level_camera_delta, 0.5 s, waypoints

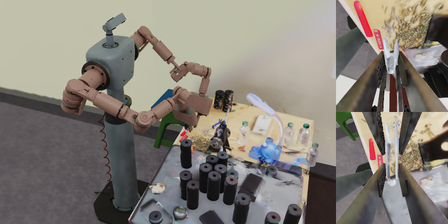R 122 1175 1545, 22 94 25, 77 -1 -64, 22. L 152 1172 1581, -24 92 -31, 78 0 -62, 23. Camera 1293, 0 56 83, 100 0 0

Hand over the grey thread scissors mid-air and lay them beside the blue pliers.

R500496499500500500517 L500500500500500500477
